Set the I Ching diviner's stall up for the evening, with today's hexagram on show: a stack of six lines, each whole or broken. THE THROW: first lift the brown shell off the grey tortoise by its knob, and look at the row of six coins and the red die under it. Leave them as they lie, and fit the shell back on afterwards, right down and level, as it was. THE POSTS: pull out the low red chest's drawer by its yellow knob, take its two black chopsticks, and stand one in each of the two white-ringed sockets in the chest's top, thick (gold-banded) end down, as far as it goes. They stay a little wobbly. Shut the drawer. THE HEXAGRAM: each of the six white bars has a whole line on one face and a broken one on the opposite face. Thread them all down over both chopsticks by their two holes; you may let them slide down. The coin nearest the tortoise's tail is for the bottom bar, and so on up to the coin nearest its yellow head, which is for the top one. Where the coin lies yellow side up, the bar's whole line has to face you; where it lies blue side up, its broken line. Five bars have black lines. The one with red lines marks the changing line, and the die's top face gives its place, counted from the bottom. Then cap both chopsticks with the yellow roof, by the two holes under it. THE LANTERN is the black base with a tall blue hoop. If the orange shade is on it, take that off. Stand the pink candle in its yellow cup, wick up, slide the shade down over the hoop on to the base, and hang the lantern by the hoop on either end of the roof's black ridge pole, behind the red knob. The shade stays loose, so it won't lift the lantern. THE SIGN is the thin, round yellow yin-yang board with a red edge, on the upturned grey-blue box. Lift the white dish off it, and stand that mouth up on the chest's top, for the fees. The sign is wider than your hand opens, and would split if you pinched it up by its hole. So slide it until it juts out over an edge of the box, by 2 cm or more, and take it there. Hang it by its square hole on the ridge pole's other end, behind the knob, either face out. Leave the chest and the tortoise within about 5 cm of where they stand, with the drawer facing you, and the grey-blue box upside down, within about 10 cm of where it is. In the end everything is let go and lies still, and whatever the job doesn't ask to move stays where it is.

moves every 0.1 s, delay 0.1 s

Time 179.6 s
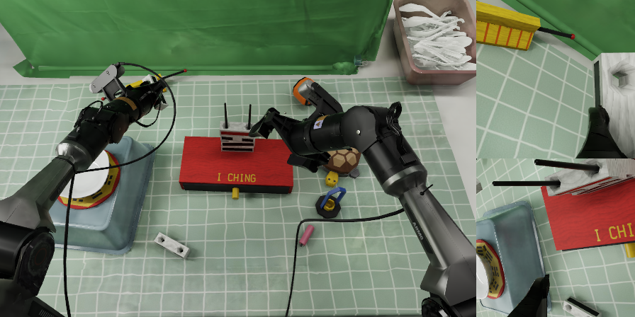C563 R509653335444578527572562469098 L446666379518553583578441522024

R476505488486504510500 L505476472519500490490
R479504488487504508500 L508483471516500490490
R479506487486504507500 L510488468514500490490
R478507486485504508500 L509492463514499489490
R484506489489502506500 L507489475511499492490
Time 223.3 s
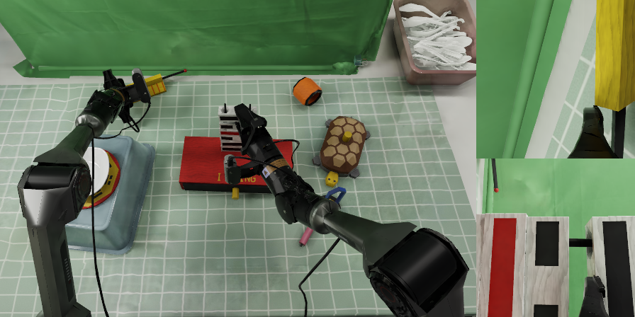C563 R497659358455504589498400503042 L413705410489569572527571435030

R504494490 L497501499
R504494489 L497500499
R503494490 L497500499
R503495490 L497501499
R504496490 L497501499
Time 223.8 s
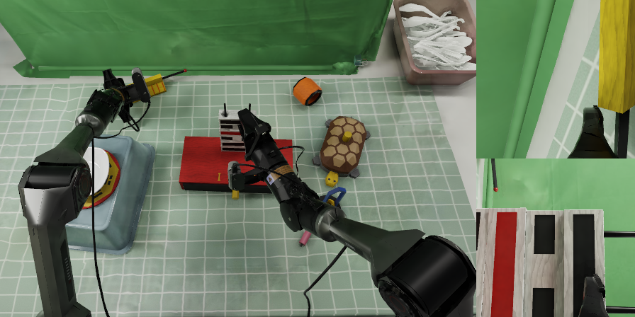C563 R498658354454503589498400502042 L413705410489569572527571435030

R503497492 L498501499
R502497495
R501497497
R500497498 L500500500501500499470
R500497498 L500500500501500499470
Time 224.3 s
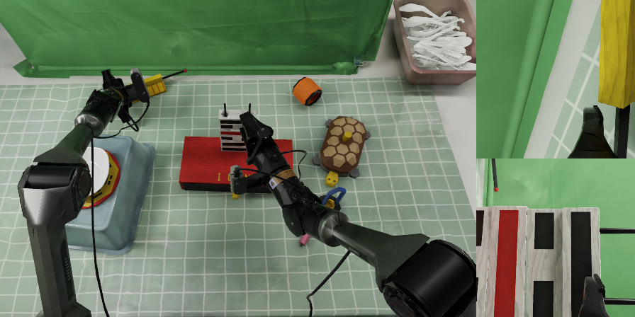C563 R499658353454503589498400502042 L413706410489569571527571435016

R500497498 L500500500501500500485
R500497498 L501501499500500500495
R500498499 L502501499500500500495
L502500499500501500495
hold
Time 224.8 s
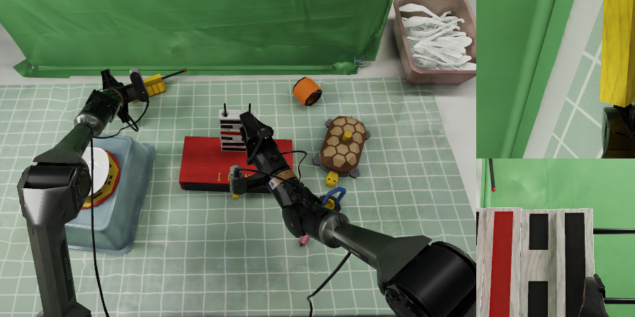C563 R499657352455502589499400502042 L412705410489569571528571436006

hold
hold
hold
L503486499
L505472498
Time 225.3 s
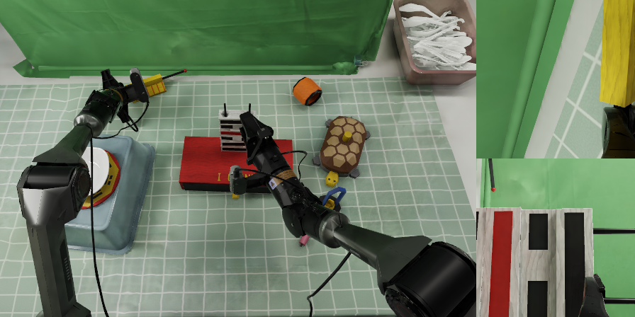C563 R499657352455502589499400502042 L412705410489569572528571436006

L516461496500502500495
L528449496502504500495
L544441496504506499495
L554437494505508499495
L558438490505509499495
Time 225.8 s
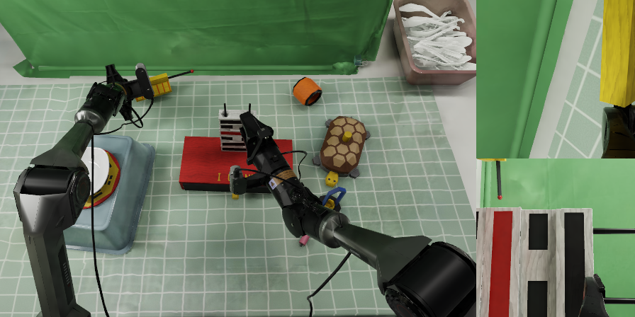C563 R499657352455502589499400502042 L425693405492572569522568430006

L558440487505509499495
L556441482505509498495
L555443479504509498495
L553445474504509498495
L552446472503509498495
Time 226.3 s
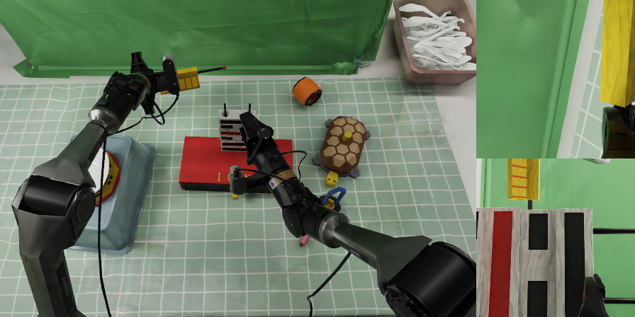C563 R499657352455502589499400502042 L445677397501571570513569429006

L550446468503509498495
L548447466503509497495
L545448464504509497495
L542450463503508497495
L536455465503508497495
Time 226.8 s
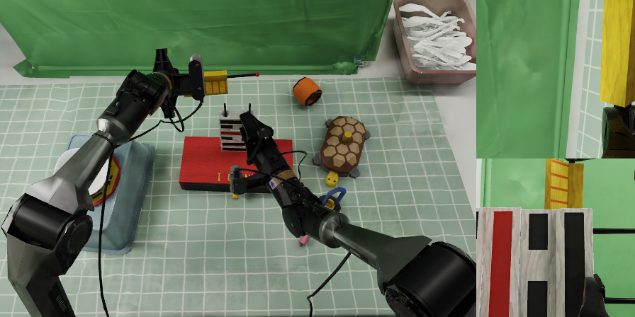C563 R499657352455502589499400502042 L465660381511571569503569428006

L531459468503507497495
L525463472503506497495
L521467475502505497495
L514474483502503497495
L512475485503503497495
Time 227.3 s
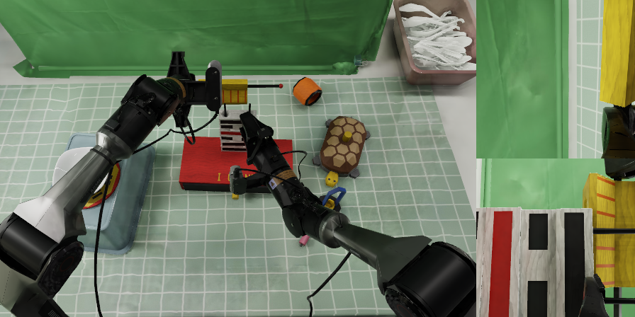C563 R499657352455502589499400502042 L473652371516572568498569428006

L511475486503503497495
L512474485503503497495
L509477489503502497495
L508478490503502496495
L510478489503503496495
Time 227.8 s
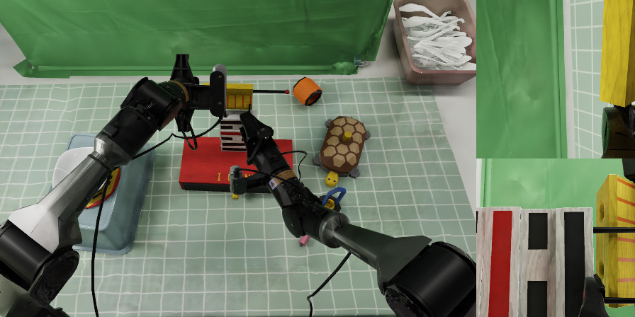C563 R499657352455502589499400502042 L474650368517572567497569428006

L511476487503503496495
L512475486503503496495
L514474484503504496495
L515474483503504496495
L516474482503504496495
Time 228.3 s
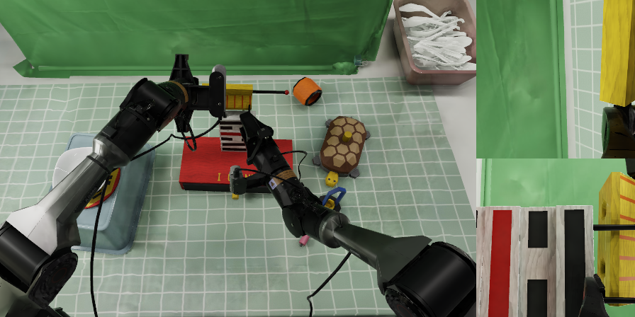C563 R499657352455502589499400502042 L474649367517571568496569428006

L515475483503504496495
L514477485502504495495
L514479485502504495495
L514479486502503495495
L514480486502503495495
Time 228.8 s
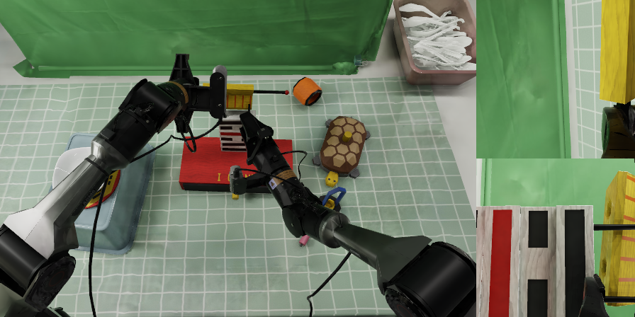C563 R499657352455502589499400502042 L475648366517571568495570429006

L514480487501503495495
L514480487501503495495
L514481487502503495495
L509485494501502497495
L505488499501502497495
L505489499501502498495
L502488503501501498495
L500487506501500499495
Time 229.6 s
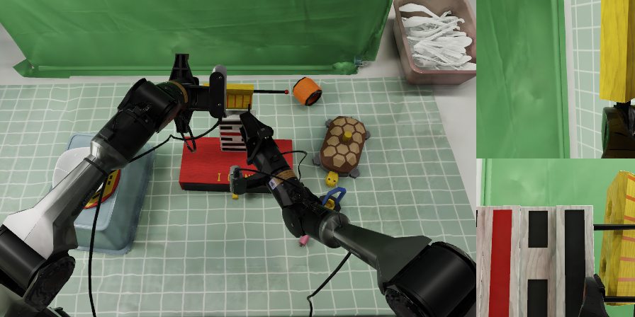C563 R499657352455502589499400502042 L475648366517572568494569428006

L499487507
L498481508
L497475510
L498477508
L499482505502499498495
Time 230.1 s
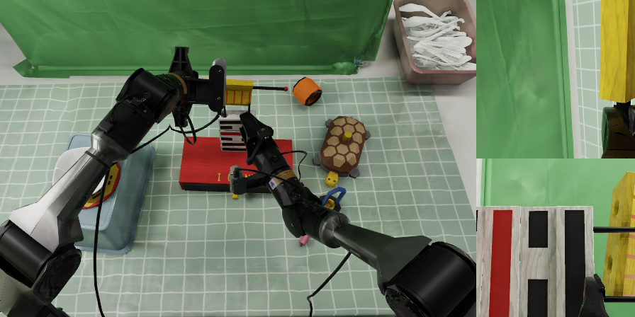C563 R499657352455502589499400502042 L474644368517572567494569427006

L501488503
L501490503
L501489503502500498495
L502488503503500497495
L501489502503500498495
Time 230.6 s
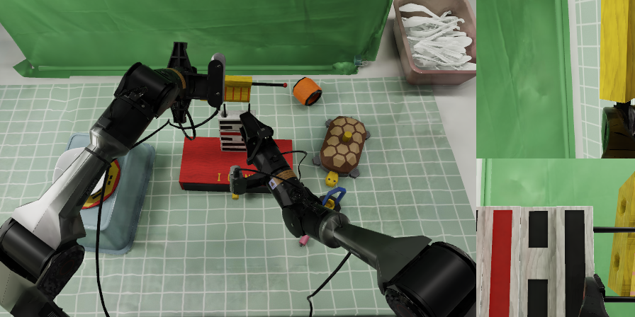C563 R499657352455502589499400502042 L474643369517572567494569427006

L500493501
L500494501
L500495501
L500496501
L500497500
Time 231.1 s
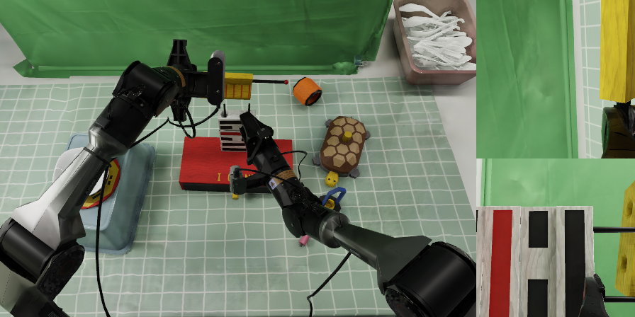C563 R499657352455502589499400502042 L474642369517572568495569428006

L500498500
hold
hold
hold
hold
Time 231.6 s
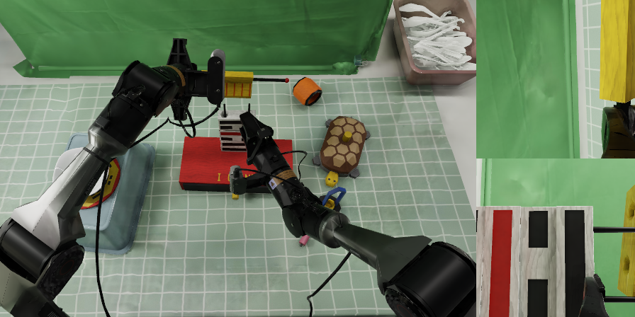C563 R499657352455502589499400502042 L474641369518571568495570429006

hold
hold
hold
hold
hold
hold
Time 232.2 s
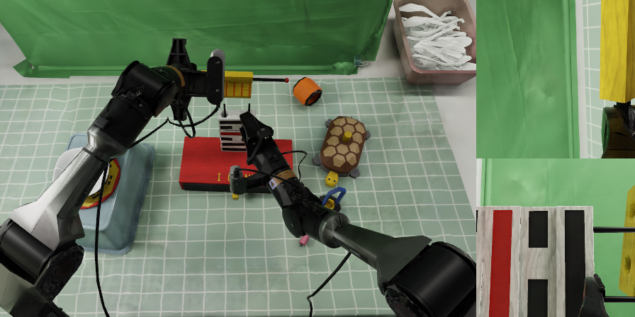C563 R499657352455502589499400502042 L474642369518571568495570428006

hold
L503500497500500499495
L505500494500501498495
L506500491
L508500489501502498495
L510500489501502498495
L510500490502502498495
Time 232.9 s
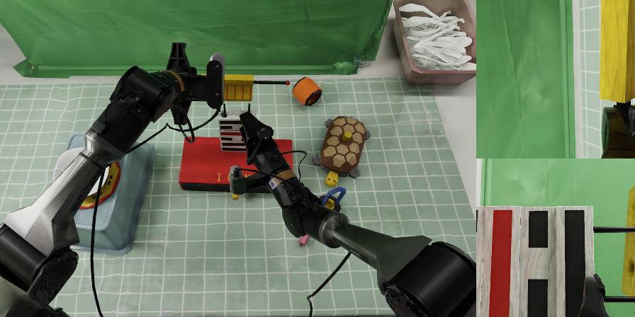C563 R499657352455502589499400502042 L475642366520571568497570428006

L508499492
L507499493501501498495
L506499493
L507499492501501499495
L506499494
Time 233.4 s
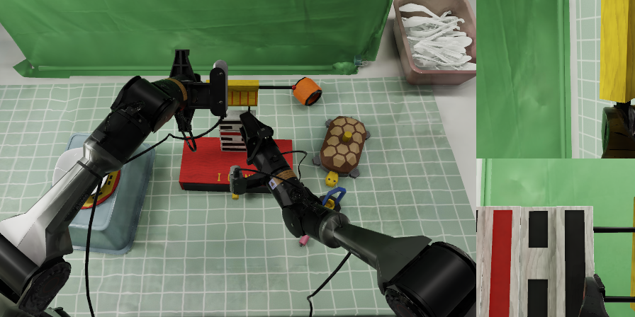C563 R499657352455502589499400502042 L478642363522570568498570429006

L504499497
L502499499
hold
hold
hold
hold
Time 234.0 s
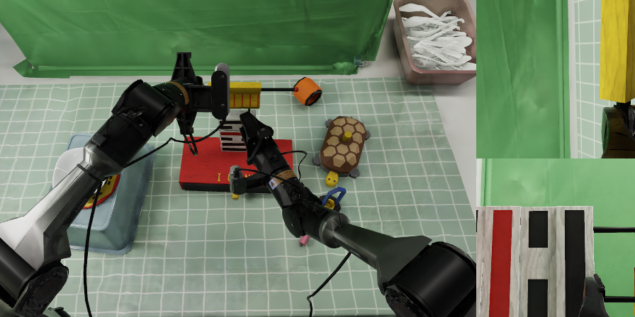C563 R499657352455502589499400502042 L478642362523569569498571429006

hold
hold
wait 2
L501503499499503497495
L502506499497505495495
L502508499497506495495
